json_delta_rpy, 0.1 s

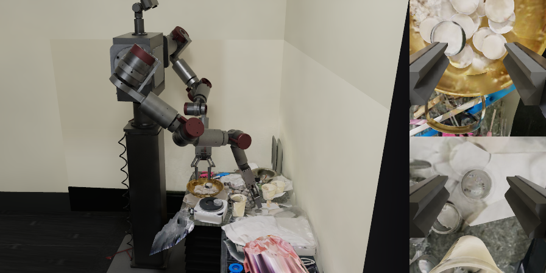R 500 -193 62, 34 9 -94, 30 -96 1, 52. L 230 14 74, 0 -23 -97, -98 -17 4, 51. Camera 416 -1780 955, -9 93 -34, 100 10 0

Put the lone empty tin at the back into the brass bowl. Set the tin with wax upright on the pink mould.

{"right": {"grip": 0.65}, "left": {"position": {"x": 5.7, "y": -1.2, "z": 0.8}, "rotation": {"roll": 0.0, "pitch": -0.4, "yaw": 0.5}, "grip": 0.63}}
